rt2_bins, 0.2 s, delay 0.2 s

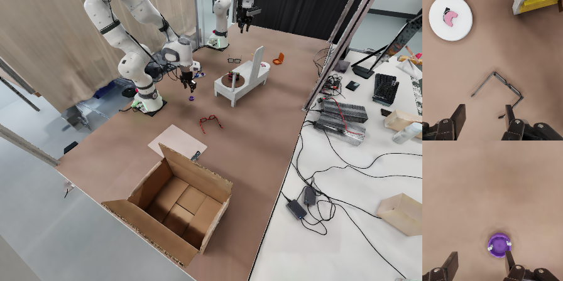R 178 -311 78, -7 4 -100, 99 -15 -8, 62. L 308 338 270, 0 0 -100, -48 -88 0, 52. Camera 853 -1111 864, -31 50 -81, 86 51 -2

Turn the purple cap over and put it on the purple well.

0 128 127 128 127 128 128 75 128 128 128 128 128 128 106
